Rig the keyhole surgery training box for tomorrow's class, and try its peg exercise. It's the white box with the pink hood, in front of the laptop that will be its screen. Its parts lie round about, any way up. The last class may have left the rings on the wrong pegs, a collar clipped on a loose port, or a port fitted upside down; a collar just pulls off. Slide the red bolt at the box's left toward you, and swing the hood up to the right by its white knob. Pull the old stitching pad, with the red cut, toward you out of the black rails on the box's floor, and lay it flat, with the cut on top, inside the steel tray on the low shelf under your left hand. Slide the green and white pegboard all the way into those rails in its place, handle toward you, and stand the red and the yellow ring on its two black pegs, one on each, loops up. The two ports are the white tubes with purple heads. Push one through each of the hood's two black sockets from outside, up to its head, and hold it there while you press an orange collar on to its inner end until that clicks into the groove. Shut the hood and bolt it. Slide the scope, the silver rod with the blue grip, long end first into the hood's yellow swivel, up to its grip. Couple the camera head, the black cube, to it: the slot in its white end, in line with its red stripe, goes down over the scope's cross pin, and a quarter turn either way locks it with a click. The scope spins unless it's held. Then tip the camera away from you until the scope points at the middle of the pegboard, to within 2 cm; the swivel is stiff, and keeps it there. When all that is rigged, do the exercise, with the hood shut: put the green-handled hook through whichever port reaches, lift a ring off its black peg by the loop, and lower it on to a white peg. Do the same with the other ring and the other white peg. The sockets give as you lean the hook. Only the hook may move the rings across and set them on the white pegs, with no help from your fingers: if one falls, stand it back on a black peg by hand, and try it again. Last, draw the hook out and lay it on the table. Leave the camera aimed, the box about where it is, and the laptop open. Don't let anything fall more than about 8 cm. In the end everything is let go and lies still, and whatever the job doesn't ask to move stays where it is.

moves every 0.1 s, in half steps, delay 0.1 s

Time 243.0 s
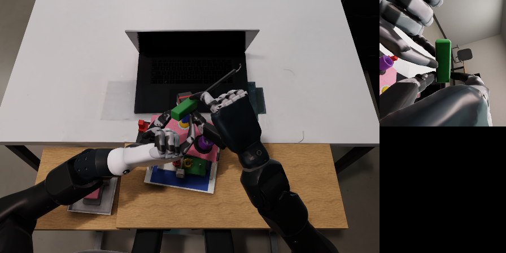C562 R503627332419520556504408539019e571682267 L500628325545463581582482446026e408669283

L493506487
L491504489e496518484
L493504493e501516488
L496502498
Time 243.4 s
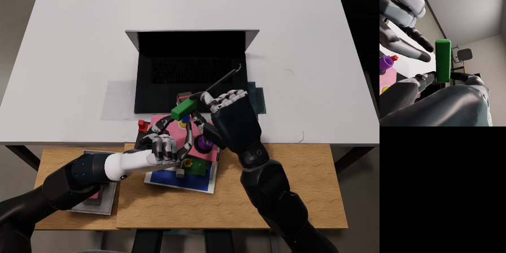C562 R503627332419520556504408539019e571682267 L498629323545463581582482446026e407671281

hold
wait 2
R510494497493492513490 L488518499485504495500
R521488494484486524490 L476536500469508491500
R531484493483486530490 L466544505463506488505
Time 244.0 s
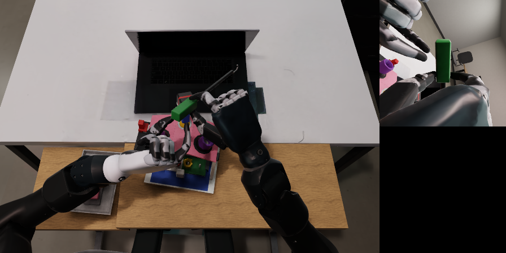C562 R504626331416518552507409542019e571682267 L497631323546467583581476446026e406673279

R534486495481488530490 L461542510462502486505
R532488495481486528490 L459536512462500484505
R532486495481486528490 L457532514464500484500
R532488497479488528490 L455528517464500482500e490528461
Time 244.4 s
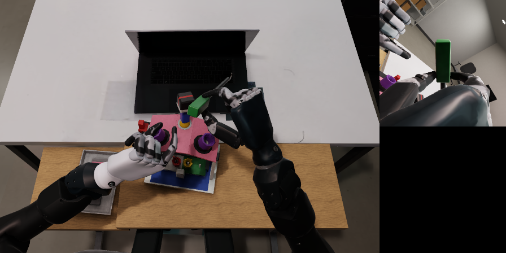C562 R511622330408504539520420556019e570684264 L490639325546487588575453454029e403678272

R530488497479488528490 L454526521464498480500e494530460
R530488495477488528490 L454524519466496477505
R532488497477490528490 L456524519466496477505
R532488497477490527490 L456524519468498477505
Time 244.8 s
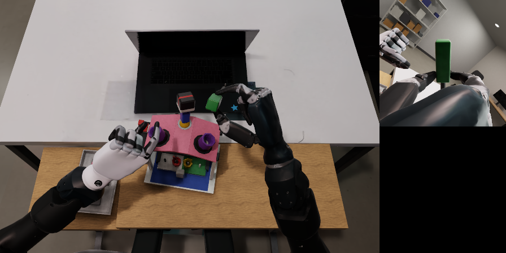C562 R516619330405491532529435570019e569685263 L481643328544501590567433468031e401682266

R530490497477490527490 L454524521468496477500
R528488497477490527490e472510497 L452522521467496475500
R528490499475490527490e472508499 L450522521467496475500
R528488499473490527490 L450522519469496475505
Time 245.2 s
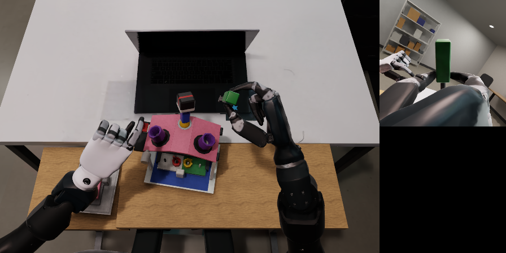C562 R522618330406479527534455583019e569685263 L472647332545514588553417485032e400685260

R528490497472492525490 L448522519469496473505
R526490497474492525490 L447524517469496473505e501520468
R533508505471496509490e655420498 L447524517469494473500e503518468
R535506505471498507490e608430499 L447524515471496471505
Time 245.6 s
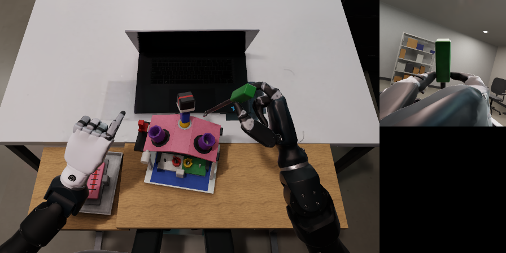C562 R526617330410466525534479592019e580680263 L463650335546522586539408502035e399687256

R528500499473498509490 L449524513473498471500
R524506498473500509490 L447524513473496471505
R522512500469504509490 L445524514473496471500
R514508501482504504490e544456500 L445526512473496471500
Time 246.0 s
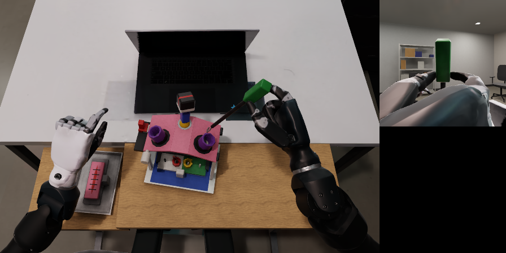C562 R531619330413463533534504594019e594671262 L454653338551527582519404520037e398689251

R506496497 L443528510475496468500
R504494500 L442528508475496468500
R502496500e524470502 L442528508477496468500
Re528464501 L442528506476498466500
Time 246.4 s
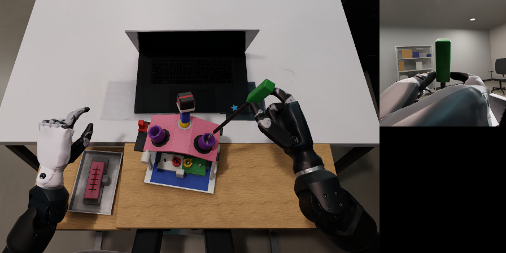C562 R532619330414463535534509594019e600665262 L442658340557528577494408538038e398691245

L442528506476498466500
R504496500 L442528504478498466500
L442528502480498466500
Re526460501 L442530500480496466500
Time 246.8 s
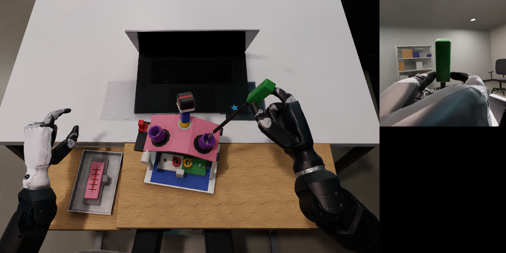C562 R532619330413465535535508593019e602662262 L432662340562525574475417549038e397692241

Re530452503 L441530498482496466500
L447526495485498467500
R502496502 L453524495487498471500
L463518496490498477500
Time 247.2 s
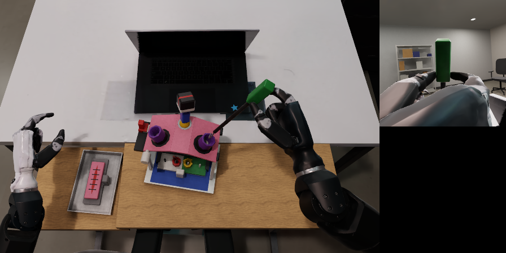C562 R532619330413465535535507594019e605657262 L422666340566517573456431557038e398693237

Re516468502 L480514498493500487500
Re518466502 L484512498495500488500
L484510498495500488500
L482512498495500488500
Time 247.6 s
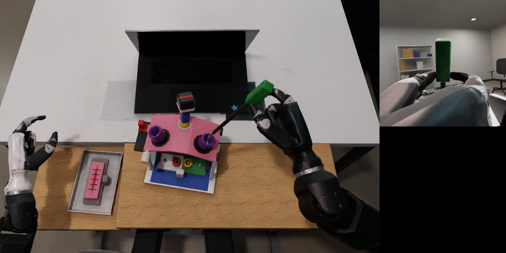C562 R532619330413465535534508594019e607654263 L417668339567513573448438559038e398693235

L484510498495500488500
L484510498497500488500
L486510497497500490500
Re508484501 L486512497495500490500
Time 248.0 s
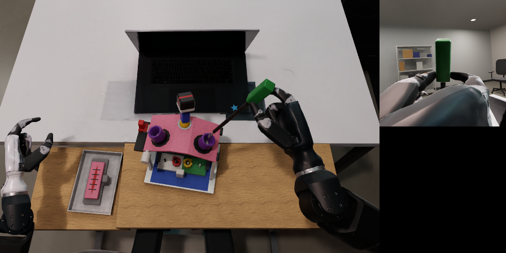C562 R532619330413465535534508594019e607653263 L414669339568510573444443560038e398694233

Re508484501 L492508499495500492500
L496506500
hold
hold
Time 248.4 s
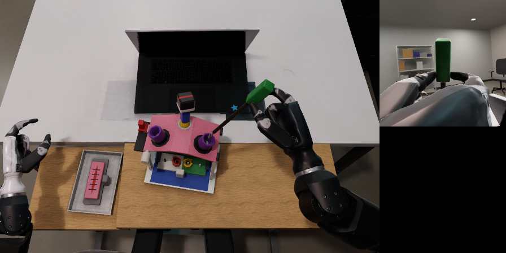C562 R532619330413465535534508594019e608651263 L413670339568508573442446560038e398694233

hold
R496514500496502498490
R494528501494502497490
R488536499
R484540498
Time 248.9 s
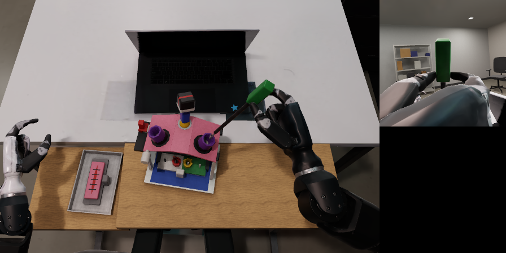C562 R532621331414466537536509593019e608652263 L413670339568508573442446561038e398694233

R482548500
R480552502
R476562502
R472574501
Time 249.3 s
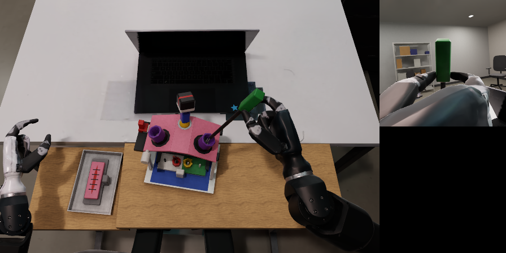C562 R529630331413467537537508593019e605658262 L413670339568508573442446561038e398694233

R470582501
R470584501e462566482
R482572504493498509490e468560477
R495562507490496519490
